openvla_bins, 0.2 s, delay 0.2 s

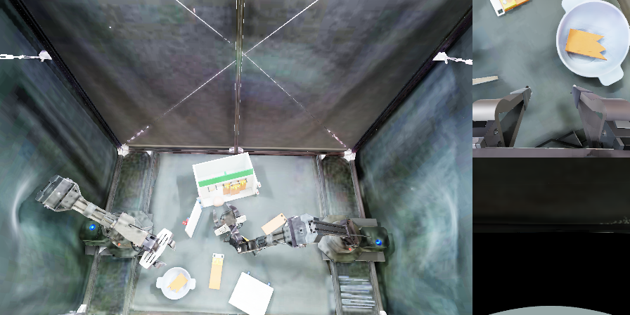R -65 242 1238, -45 -64 62, -89 40 -22, 60. L -274 398 1083, 21 55 81, -51 76 -39, 53. Camera 1242, 2 -46 -89

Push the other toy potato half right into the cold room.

128 128 128 128 127 129 179 128 128 128 128 128 128 224
